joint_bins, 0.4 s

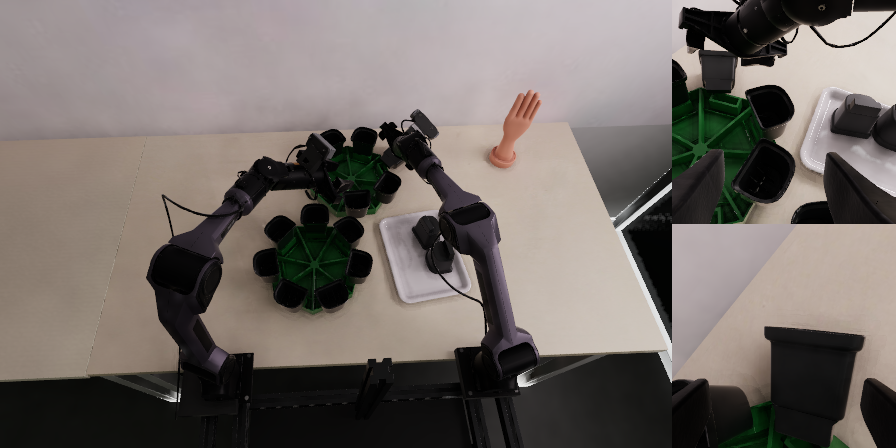R joints 19 147 -125 -18 38 75, 617 -144 96, 65 1 -76, -55 -68 -49, 89. L joints -24 101 -77 -58 37 74, 406 29 237, 42 -72 -55, -85 -52 4, 62. Camera -178 41 1010, 50 0 -86, -1 -100 -1

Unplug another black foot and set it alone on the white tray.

128 130 126 124 128 145 229 128 120 136 122 127 139 158
